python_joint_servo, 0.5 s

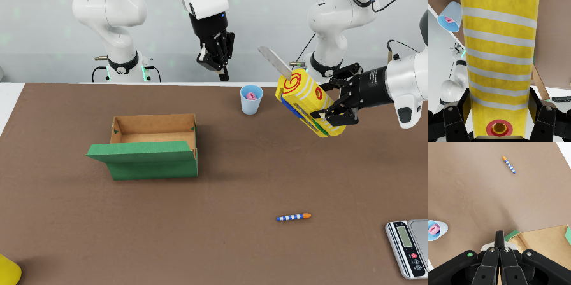R joints -3 -10 37 -104 10 117 -27, 469 -16 354, 23 25 -94, 86 -50 7, 0. L joints 13 10 -21 -90 -42 81 -85, 528 197 330, -32 -68 -66, 95 -24 -21, 69. Camera 1064 -33 896, -59 -1 -81, -1 100 0
right.servo_j([-0.052, -0.167, 0.645, -1.823, 0.179, 2.042, -0.472])
right.gripper.move(0.000)
left.servo_j([0.223, 0.167, -0.359, -1.570, -0.727, 1.416, -1.479])
left.gripper.move(0.069)

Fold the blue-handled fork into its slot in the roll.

right.servo_j([-0.057, -0.263, 0.563, -1.909, 0.221, 1.893, -0.579])
left.servo_j([0.126, 0.073, -0.352, -1.756, -0.534, 1.634, -1.658])
left.gripper.move(0.029)
